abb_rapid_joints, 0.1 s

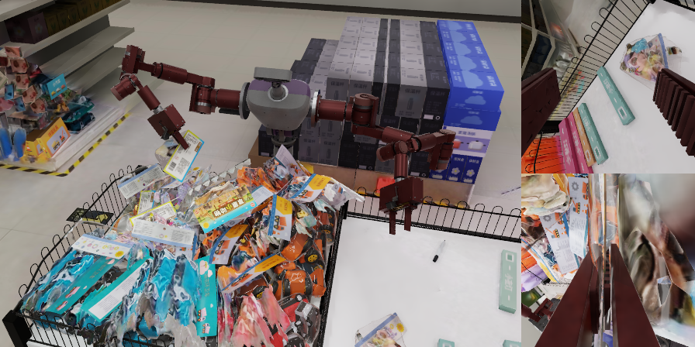R joints 69 47 -14 -72 140 84 61, 514 -264 476, 7 58 -81, -45 -70 -55, 1. L joints -41 24 -5 -103 -54 59 7, 685 550 379, 83 8 -55, -41 -57 -71, 60. Camera 1900 389 1377, -80 -20 -56, -25 97 0
T_ROB_R: MoveAbsJ [69.0,47.4,-13.8,-72.5,139.5,84.0,61.5], vmax, fine, tool0;
T_ROB_R: g_MoveTo 1.4;
T_ROB_L: MoveAbsJ [-40.5,23.8,-5.5,-103.0,-54.0,59.3,7.3], vmax, fine, tool0;
T_ROB_L: g_MoveTo 60.1;

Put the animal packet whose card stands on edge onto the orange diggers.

T_ROB_R: MoveAbsJ [69.0,54.4,-11.1,-65.7,142.8,87.6,63.6], vmax, fine, tool0;
T_ROB_R: g_MoveTo 0.0;
T_ROB_L: MoveAbsJ [-41.0,23.8,-5.7,-102.7,-54.8,59.3,8.1], vmax, fine, tool0;
